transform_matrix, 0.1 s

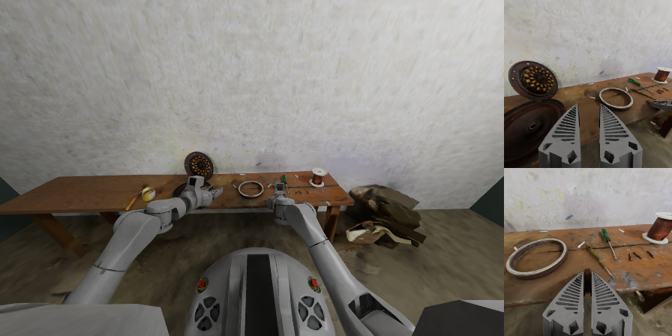R 497 -112 18, 80 -6 -59, -8 -100 0, 15. L 464 212 125, 88 -26 -41, -29 -96 -1, 49. Base. Camera -126 22 594, 86 0 -50, 0 -100 -1
right matrix: 0.590 -0.081 0.803 0.497 -0.051 -0.997 -0.063 -0.112 0.806 -0.004 -0.592 0.018; gripper: 0.015
left matrix: 0.386 -0.289 0.876 0.464 -0.123 -0.957 -0.262 0.212 0.914 -0.006 -0.405 0.125; gripper: 0.049
base: 0.000 0.000 0.000

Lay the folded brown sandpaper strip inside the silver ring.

right matrix: 0.590 -0.072 0.804 0.499 -0.048 -0.997 -0.055 -0.106 0.806 -0.006 -0.592 0.040; gripper: 0.011
left matrix: 0.388 -0.289 0.875 0.464 -0.122 -0.957 -0.262 0.212 0.913 -0.005 -0.407 0.124; gripper: 0.050
